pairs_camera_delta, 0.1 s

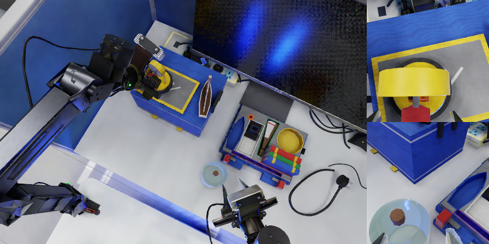R 131 172 645, -29 -69 66, 94 -32 8, 41. L -93 -126 661, 40 -23 89, 76 62 -18, 51. Camera 828, 0 -28 -96

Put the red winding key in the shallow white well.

R: position x=-11 y=+9 z=-1 rotation rx=+1.9 ry=+0.6 rz=+4.7 grip=+1 | L: position x=+1 y=-2 z=+3 rotation rx=+0.2 ry=+0.0 rz=+0.0 grip=+1
